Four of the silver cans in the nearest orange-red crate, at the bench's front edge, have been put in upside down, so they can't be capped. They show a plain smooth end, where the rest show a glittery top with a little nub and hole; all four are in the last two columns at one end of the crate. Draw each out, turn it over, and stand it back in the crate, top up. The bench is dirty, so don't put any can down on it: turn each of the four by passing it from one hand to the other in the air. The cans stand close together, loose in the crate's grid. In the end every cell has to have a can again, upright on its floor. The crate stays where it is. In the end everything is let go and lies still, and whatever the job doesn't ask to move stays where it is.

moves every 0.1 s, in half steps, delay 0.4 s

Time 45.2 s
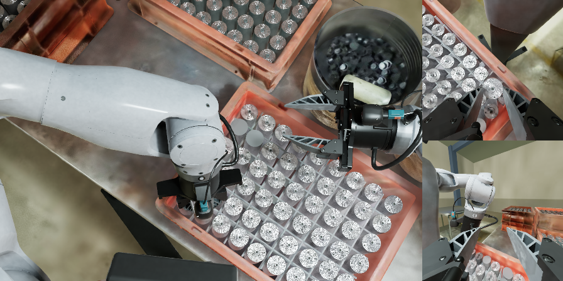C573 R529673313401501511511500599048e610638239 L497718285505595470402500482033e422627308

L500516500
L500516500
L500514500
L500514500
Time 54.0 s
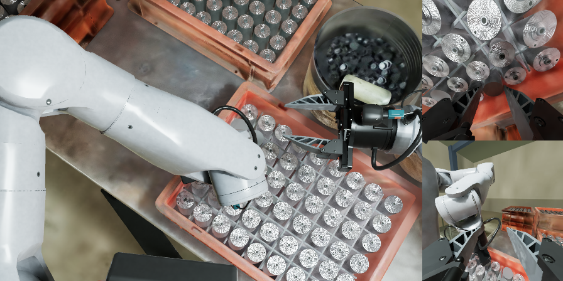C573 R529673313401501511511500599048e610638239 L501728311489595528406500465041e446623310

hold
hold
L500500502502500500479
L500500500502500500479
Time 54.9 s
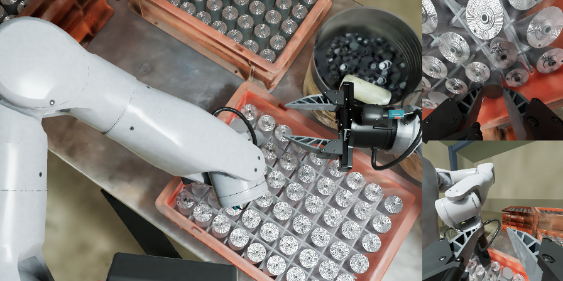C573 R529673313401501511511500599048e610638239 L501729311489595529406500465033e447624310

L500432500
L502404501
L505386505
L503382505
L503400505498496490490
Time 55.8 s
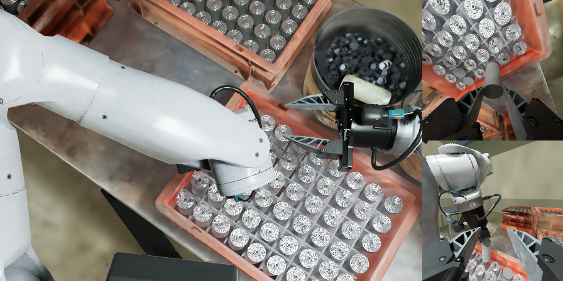C573 R529673313401501511511500599048e610638239 L500704310490595528406500465033e439609306

L500492500477484471490
L498494500477484471490
L499492502477484471490
L498492500477484471490
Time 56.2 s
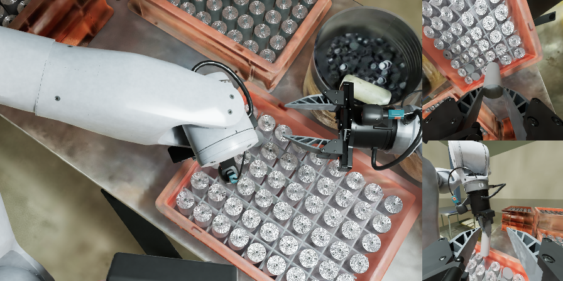C573 R529673313401501511511500599048e610638239 L501696311503599517410510458033e426608304

L500492502477484471490
L499492504477484471490
L497492507477484471490
L497492505479482472490
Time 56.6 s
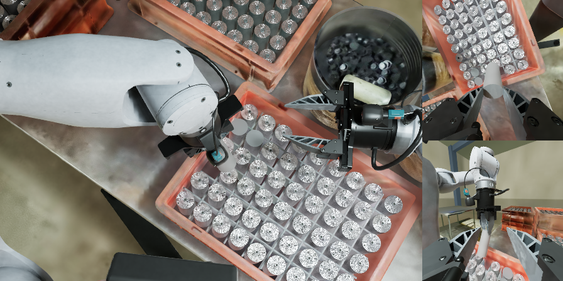C573 R529673313401501511511500599048e610638239 L501694310523597501418520446033e411616301

L497494505479482472490
L497492505477484471490
L497492507477484471490
L496492509477484472490
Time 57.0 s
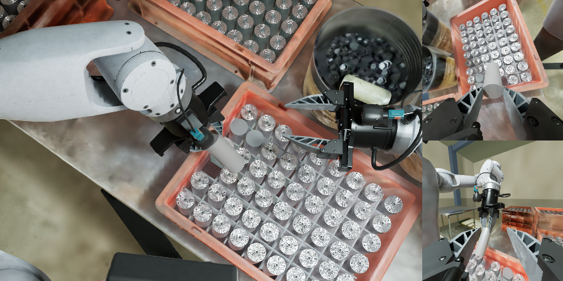C573 R529673313401501511511500599048e610638239 L501693310543590489429526434033e400624297

L496494507477484472490
L496494507477482471490
L496494507477482471490
L494494508477484472490
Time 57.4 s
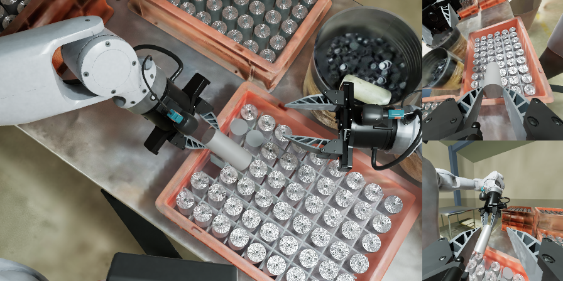C573 R529673313401501511511500599048e610638239 L501692311560578482441528424033e393631291

L494494508477484472490
L494494510479484472490
L494494508477484472490
L494496508477484472490
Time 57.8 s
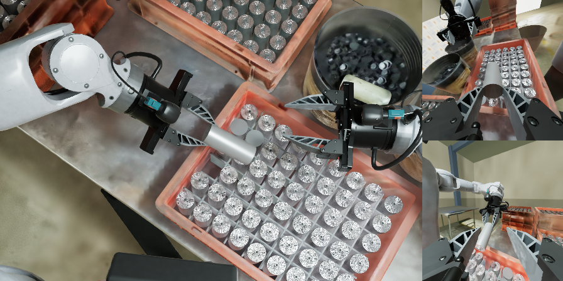C573 R529673313401501511511500599048e610638239 L501690311579558478457524413033e387637285

L494498508477484472490
L492496508475484473490
L492496508475484473490
L489494513480486474490
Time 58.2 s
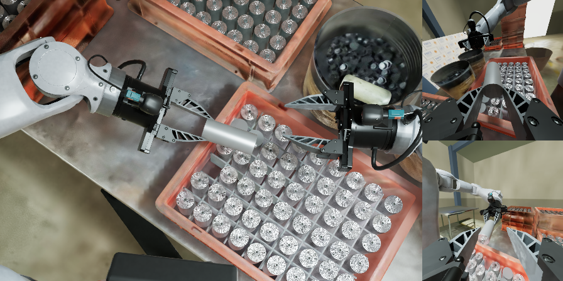C573 R529673313401501511511500599048e610638239 L501687313591536479471517406033e384641280

L485492516480486476490
L488496511489492488490
L494502501
hold
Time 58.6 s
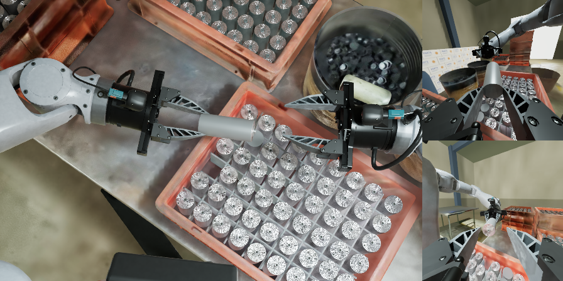C573 R529673313401501511511500599048e610638239 L500685315598514485484506401033e382645278

hold
R496502501
R494502501
R486504501
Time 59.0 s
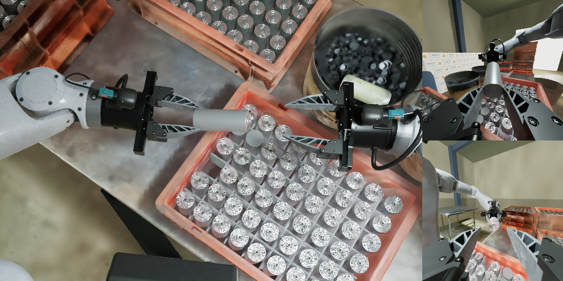C573 R529673313401501511511500599048e610638239 L498685316599505489489500401033e382646277

R478506501
R471508499
R471508499
R475508498
R479508497
R479508497
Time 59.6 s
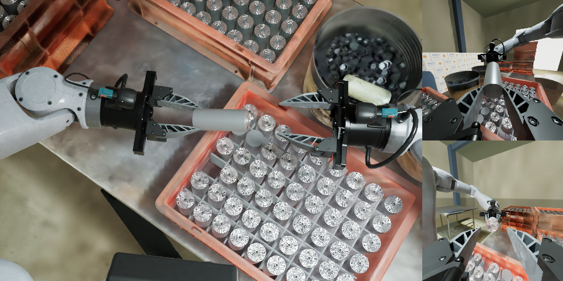C573 R526674314401502512512499599048e610638240 L498685316599506489489500401033e382646277

R479506499
R481506498
R483506498
R485504497
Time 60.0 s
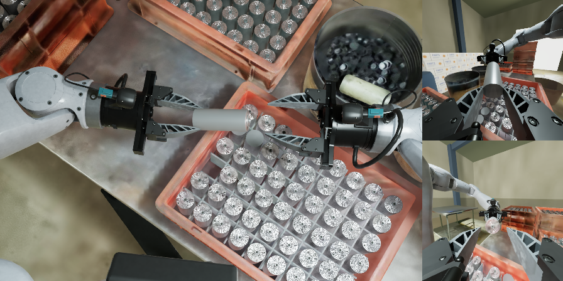C573 R522675314401502512512499599048e610639242 L498685316599505489489500401033e382646277

R485504497
R487504497
R487504497
R489504498
